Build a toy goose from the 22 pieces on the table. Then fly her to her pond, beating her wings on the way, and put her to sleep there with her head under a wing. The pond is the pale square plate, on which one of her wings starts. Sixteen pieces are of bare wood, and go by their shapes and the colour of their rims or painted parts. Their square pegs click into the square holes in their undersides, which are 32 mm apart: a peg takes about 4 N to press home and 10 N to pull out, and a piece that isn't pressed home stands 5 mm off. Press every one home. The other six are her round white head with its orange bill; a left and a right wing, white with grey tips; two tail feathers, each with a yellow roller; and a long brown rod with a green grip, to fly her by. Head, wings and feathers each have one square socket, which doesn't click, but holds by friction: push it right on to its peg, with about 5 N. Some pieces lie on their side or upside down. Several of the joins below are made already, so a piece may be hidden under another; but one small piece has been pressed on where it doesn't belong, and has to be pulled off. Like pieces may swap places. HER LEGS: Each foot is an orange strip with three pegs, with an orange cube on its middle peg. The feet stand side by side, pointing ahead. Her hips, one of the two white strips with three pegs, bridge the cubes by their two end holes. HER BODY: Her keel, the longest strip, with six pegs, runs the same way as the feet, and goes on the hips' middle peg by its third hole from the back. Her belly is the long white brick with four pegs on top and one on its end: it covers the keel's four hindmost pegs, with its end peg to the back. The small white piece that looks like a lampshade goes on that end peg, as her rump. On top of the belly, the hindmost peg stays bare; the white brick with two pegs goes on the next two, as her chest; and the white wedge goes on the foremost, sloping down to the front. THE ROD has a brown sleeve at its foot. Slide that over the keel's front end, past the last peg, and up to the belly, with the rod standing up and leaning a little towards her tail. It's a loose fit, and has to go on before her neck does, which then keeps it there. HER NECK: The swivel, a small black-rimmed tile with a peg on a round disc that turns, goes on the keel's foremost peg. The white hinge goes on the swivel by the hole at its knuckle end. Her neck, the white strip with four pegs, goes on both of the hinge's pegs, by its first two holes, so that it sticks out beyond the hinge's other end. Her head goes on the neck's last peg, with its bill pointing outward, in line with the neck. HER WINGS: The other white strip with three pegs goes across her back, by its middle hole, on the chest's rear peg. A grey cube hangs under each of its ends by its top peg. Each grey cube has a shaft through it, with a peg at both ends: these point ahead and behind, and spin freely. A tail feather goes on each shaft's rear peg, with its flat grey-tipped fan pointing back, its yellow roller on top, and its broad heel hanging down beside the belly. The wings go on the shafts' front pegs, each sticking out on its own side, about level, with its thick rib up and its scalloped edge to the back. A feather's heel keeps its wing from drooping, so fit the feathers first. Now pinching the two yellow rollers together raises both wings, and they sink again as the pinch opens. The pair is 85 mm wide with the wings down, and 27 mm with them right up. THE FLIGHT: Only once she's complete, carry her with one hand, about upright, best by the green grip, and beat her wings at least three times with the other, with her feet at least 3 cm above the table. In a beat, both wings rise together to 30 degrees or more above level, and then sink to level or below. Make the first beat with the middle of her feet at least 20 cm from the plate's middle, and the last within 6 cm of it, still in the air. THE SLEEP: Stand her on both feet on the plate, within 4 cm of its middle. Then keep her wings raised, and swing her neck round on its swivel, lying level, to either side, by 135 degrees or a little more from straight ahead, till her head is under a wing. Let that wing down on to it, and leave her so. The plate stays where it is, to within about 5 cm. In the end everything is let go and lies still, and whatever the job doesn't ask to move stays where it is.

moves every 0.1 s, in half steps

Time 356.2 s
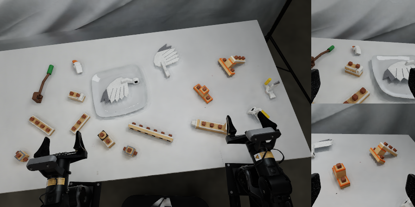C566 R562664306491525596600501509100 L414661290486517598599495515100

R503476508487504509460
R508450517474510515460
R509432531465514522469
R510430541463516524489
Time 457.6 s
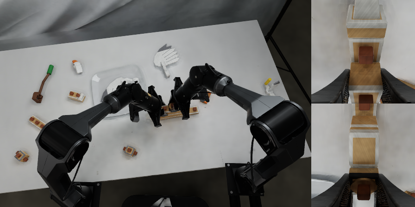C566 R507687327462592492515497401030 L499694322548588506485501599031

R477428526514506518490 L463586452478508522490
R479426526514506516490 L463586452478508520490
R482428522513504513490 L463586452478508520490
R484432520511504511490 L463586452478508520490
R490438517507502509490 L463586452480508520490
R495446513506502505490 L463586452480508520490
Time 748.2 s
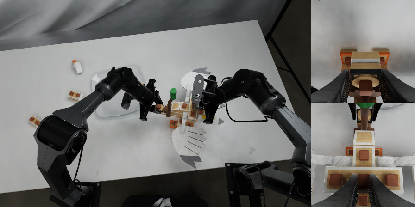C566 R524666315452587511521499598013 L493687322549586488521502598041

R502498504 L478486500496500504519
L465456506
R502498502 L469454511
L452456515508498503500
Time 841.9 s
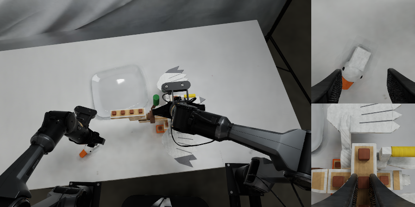C566 R506667317498587549600499505013 L427689293500600499594499467050

L500498500498548504500
L502500500498548504500
L502498502498548504500
L502500500498548504500
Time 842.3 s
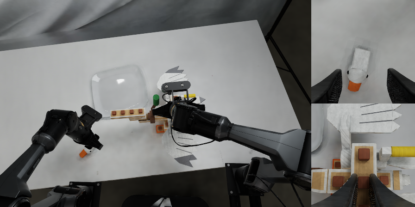C566 R506667317498587549600499505013 L427688294498600498582501443050

L502500500498548504500
L502502502498548502500
L502504502498548502500
L500512502498536502500
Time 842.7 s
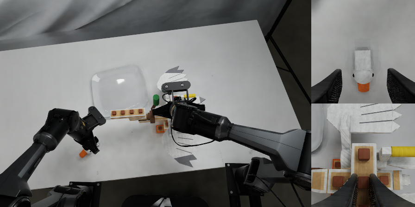C566 R506667317498587549600499505013 L427688294496600498564501423050

L500518500498522502500
L500522500500510500500
L500524498500506500500
L500526498
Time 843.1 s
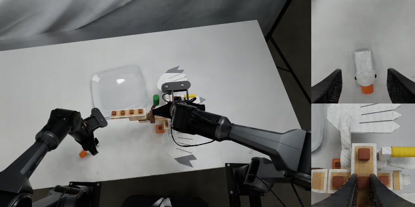C566 R506667317498587549600499505013 L427690294495600498558501419050

L498526496498504500500
L498522496
L498516496
L498512496
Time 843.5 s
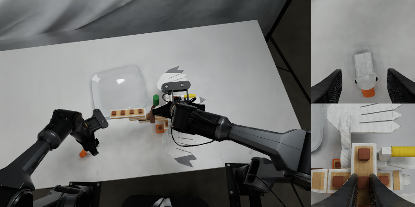C566 R506667317498587549600499505013 L427692294495600497556501417050

L498510496
L498510496
L498508496
L500504498
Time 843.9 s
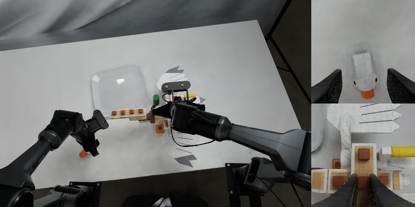C566 R506667317498587549600499505013 L427693294495600497556500417050

hold
hold
hold
L498516502500486502489
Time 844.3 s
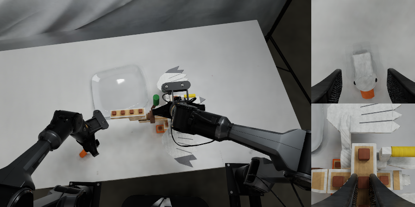C566 R506667317498587549600499505013 L427694294495600497557500418048

L496532504500472502489
L495542506502472502494
L495540506502480502500
L498532504502488502500
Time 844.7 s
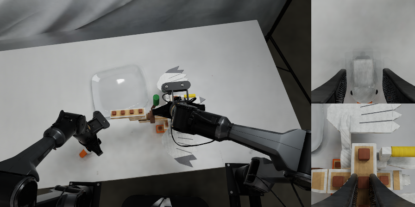C566 R506667317498587549600499505013 L427700294494600496566501425040

L498520504502494500500
L498516502
L498516502
L498518500
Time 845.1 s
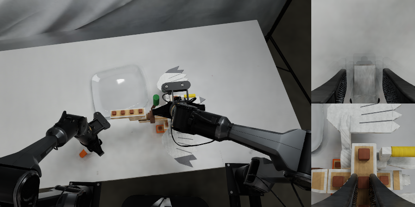C566 R506667317498587549600499505013 L427703294495600497567501426040

L498518500
L498518500
L498516500
L498510500
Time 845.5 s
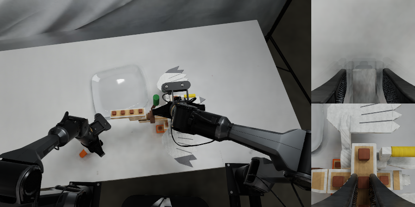C566 R506667317498587549600499505013 L427706294495600497567501426040

L498504502
hold
hold
L500500502500498500461
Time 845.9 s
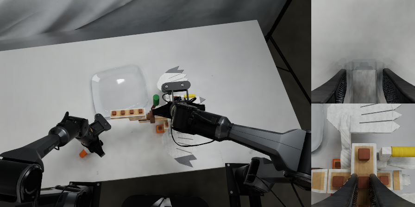C566 R506667317498587549600499505013 L427706294495600497567501426033

L500500500500498500461
L500500500500498500475
L500498502500498500475
L500498500500498500475
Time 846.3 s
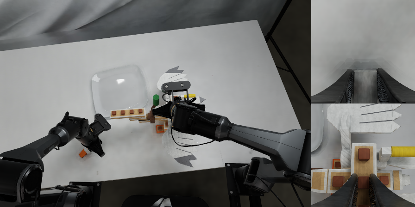C566 R506667317498587549600499505013 L426706294495600496568501426026

hold
hold
hold
hold
L502478502
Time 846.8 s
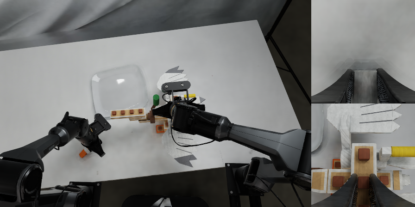C566 R506667317498587549600499505013 L426706294495600496568501427026

L502458502
R500492500 L502432502
R498482500500496500490 L502414500
R498480500 L502426500
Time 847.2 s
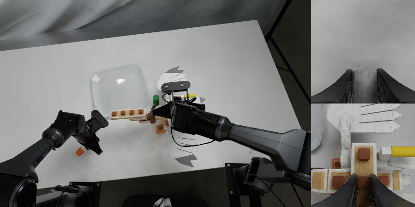C566 R506667317499587549600498506013 L426697294494600497568502427026

R496482504500484502490 L516426502505506490490
R491484507500474502490 L530424505508512483490
R489488507502474504490 L533432508510514483490
R485490508504468504490 L547434511512518477490
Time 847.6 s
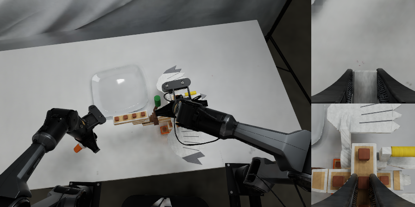C566 R508666318496588547599495516013 L429686295500600501565501424026

R483492510503464506490 L557434512515522471490
R481492508503470506490 L549446511513518475490
R479494504503480506490 L553444512515520473490
R480498502501492508490 L557438514517522470490
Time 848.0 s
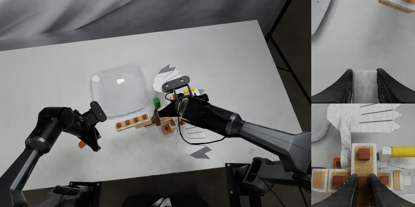C566 R508666319491588547596494529013 L437679298513599507557498418026

R480498500501496508490 L547448511515518475490
R480500500501496508490 L553442512517520474490
R480504498501496508490 L557438512517522472490
R480504498501496508490 L549444511517520476490
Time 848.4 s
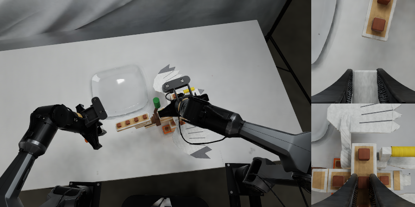C566 R508666319491588547595494529013 L444671300527595513548498412026

R480506500501496508490 L547446509515518475490
R480508500499496508490 L543450509514516477490
R480510498499496508490 L541452508514516477490
R478510498499496508490 L538456506512514481490
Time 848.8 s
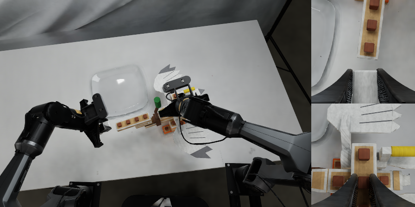C566 R508666319491587548596494529013 L450665301538591516541499409026

R476510497499496508490 L528464503510510485490
R476508497499496508490 L522480502507508489490
R476508497499496508490 L518494502505506492490
R476508497499496508490 L516500502505506492490
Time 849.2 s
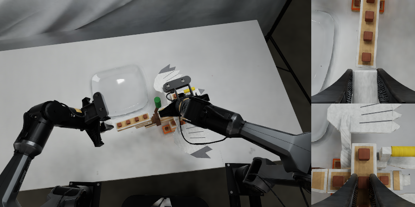C566 R508666319490587548596495529013 L452663302543589517537500407026

R476508497499496508490 L514508500503504494490
R480508498499498506490 L514512501503504494490
R486506497 L514514501503504494490
R492506495 L514510501503502494490
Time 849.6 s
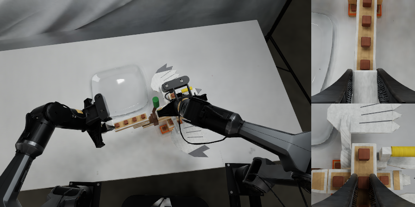C566 R506666320487587548595497530013 L453665302544588517536500407026

R497504494 L512506501
R496504496 L510502501
R496504496 L510500501
R498504496 L508500501
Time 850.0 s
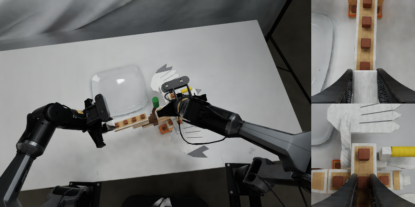C566 R506667320487587548595498530013 L453666302545588518536500407026

R498502498 L508500501
L508500499
L504502498
L502502500
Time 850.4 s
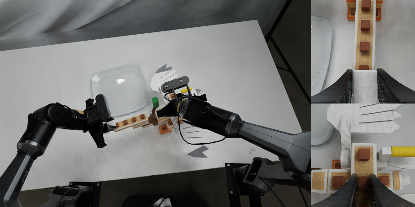C566 R506667320487587548595498530013 L454666302546587518535500406026

hold
hold
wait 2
L500498502502502498490
L502498502506504499490
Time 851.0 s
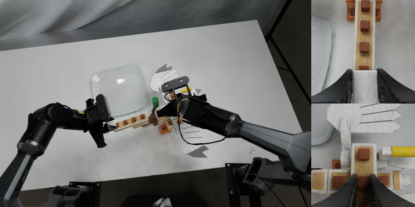C566 R506667320487587548595498530013 L455666302547587518534500406026

L506502503506506497490
L510506503506506497490
L510506503504504496490
L508508505
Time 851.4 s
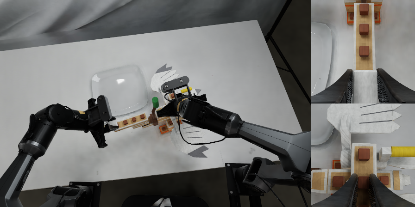C566 R506667320487587548595498530013 L456667303549585519532503405026

L506508503
L504506500
L504504500
L502502498
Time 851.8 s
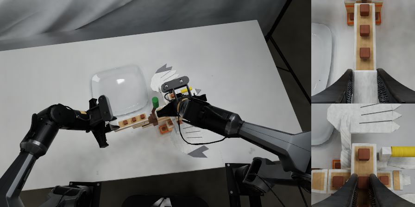C566 R506667320487587548595498530013 L456667303549585519532503405026

L502502498
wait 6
L500500502502500500490
L500500502504500500490
L500502502
L500504502
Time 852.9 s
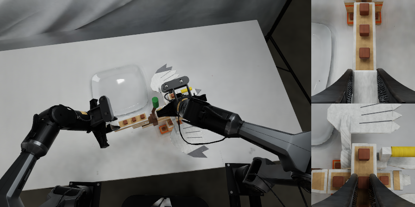C566 R506667320487587548595498530013 L457668303549585520532504405026

L498504502
L498504502
L498506502
L498508502
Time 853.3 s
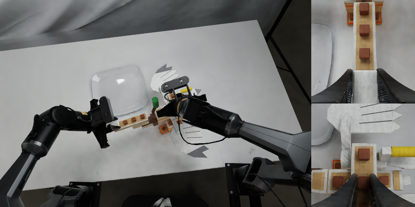C566 R506667320487587548595498530013 L457669303549585520531504405026

L498508502
L496506502
L496506502
L496504500
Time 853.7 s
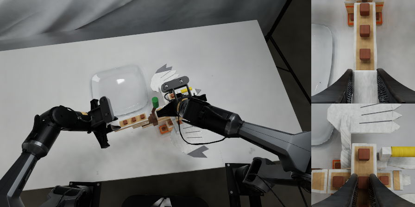C566 R506667320487587548595498530013 L457669303549585521531505405026

L496504500
L496504500
L496504500
L498504500
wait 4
R509518493494502495490 L492518499505502490490
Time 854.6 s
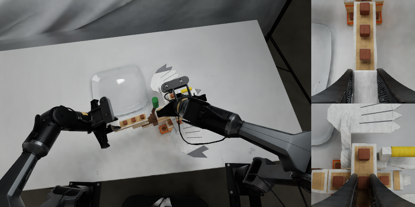C566 R506667320487587548595498530013 L457670303550584520531504405026

R516532486489504491490 L488536497508502479490
R522546480485506486490 L488538495506502483490
R533556477482506482490 L491530493503502492490
R539564474480508480490 L493526491496502502490
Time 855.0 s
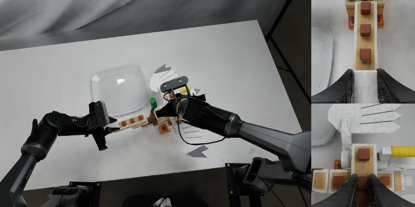C566 R505666320486586549595498531013 L455673303557579524531507405026

R543566472480510478490 L493528489494502503490
R548568469478510478490 L494528485491502505490
R548570469476510475490 L492526485491502505490
R550574467476512475490 L492528483491502505490
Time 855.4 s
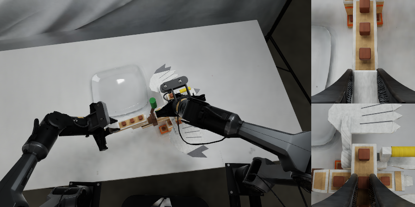C566 R505666319486586549595498531013 L455674303557579523530506405026

R552576465475512473490 L490526485491502505490
R552578465475512473490 L490526485493502505490
R552578465475512473490 L490528483491502507490
R552576465475512475490 L488530481491502507490
R554578466475512475490 L488530483491502507490
R554578466475512473490 L488528483491504507490
R554578466475512473490 L490526483493502507490
R554578466475512475490 L490526483493502507490
R554578466475512475490 L490526483493502507490
R554578466475512473490 L490526483493504507490
R554578466475512473490 L490526483493504507490
R554578466475512473490 L490526483493504507490
R541552476484510482490 L493516489496502504490
R526526485491506491490 L499506494498502502490
R513506493496504498490 L504498498500502500490
R508498497500504500490 L502500498500502500514
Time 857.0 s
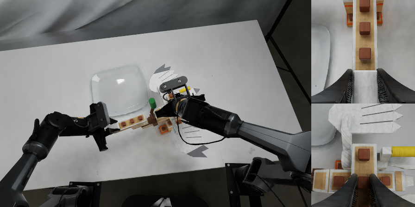C566 R505666319486586548595498532013 L455675303557579523531505405027

R504496500500502500490 L500502498498500500514
R506498501500502500525 L487476495498500502511
R506500499500502500525 L475448491
R508500501500502500519 L479450494
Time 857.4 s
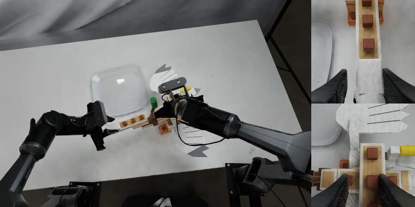C566 R503666318483586548595501531035 L453672303556580522531505405038

R519490492499502492500 L479434490502498502512
R522478480497500490500 L477422491506496505512
R525474476495500487500 L479418492506494505507
R535448492499504494500 L492428503507488507500
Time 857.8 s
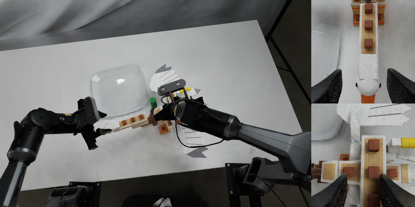C566 R503665315486588545595499531036 L449663302553581525534507406050

R541424510504506502500 L504440515507482509500
R542422519506508503500 L508452519507482509500
R560436537506512503500 L512450521509478507500
R577454552506516501500 L513446528513474505500
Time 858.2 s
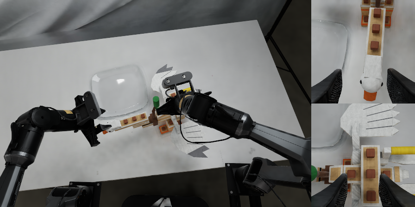C566 R507656318483587547596504528036 L450657304546583530542509410050

R579464553506514499500 L513448526514476503500
R582490539503514494500 L515450526514476501500
R588512525497512490500 L518452522514474500500
R583524517495510487500 L518454520514476500500
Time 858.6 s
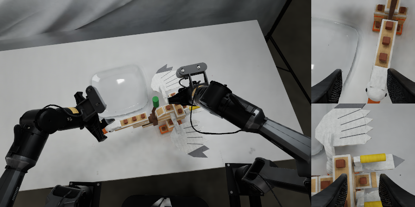C566 R517656324487587547598503520036 L453653307540583539553514416050

R580528509493508487500 L522456518514474498500
R574528506493508487500 L526456519515472494500
R556514504497506490500 L530454519517470492500
R540502502499502492500 L530454519519470490500
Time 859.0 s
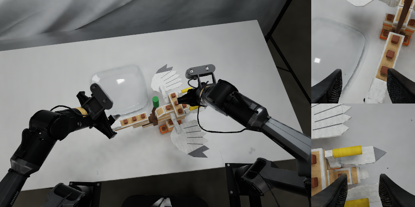C566 R524661325493590544599500516036 L457650309534582547564516425050

R528494501 L530454519519472488500
R526492503 L530452519520472486500
R524492501 L532448518520474482500
R524492503 L532446518522474480500
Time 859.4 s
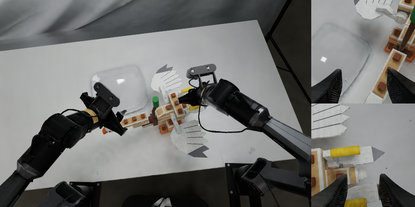C566 R525661325493589544599500517036 L462647310530577557575518436050

R520494500 L534442518524476478500
R518498500 L537442516524478478500
R512500497 L541444512523480476500
R508500499 L543450509521482476500
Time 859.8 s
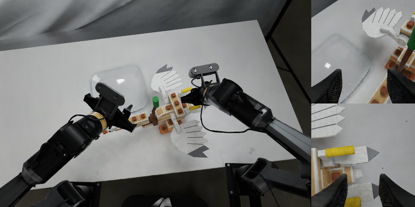C566 R527660325494589544599499517036 L467643311529568567584517448050

R504500498 L548458503519486474500
L550466499517488476500
L551480491513490475500
L550494485510490479500
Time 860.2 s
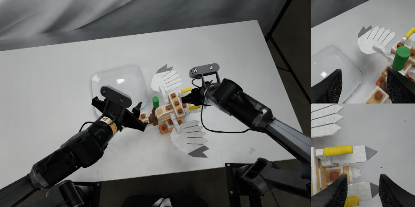C566 R527660325494590544599498517036 L475640310531560574589510455050

L546504483508492481500
L542506482506494485500
L532506483505496487500
L521502488505498490500
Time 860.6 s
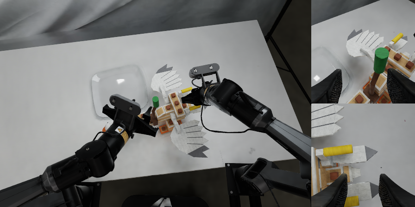C566 R527660325494590544599498517036 L482642307534555576590504457050

L515500492505498492500
L515498494505498492500
L515498494505498492500
L515498494505498492500
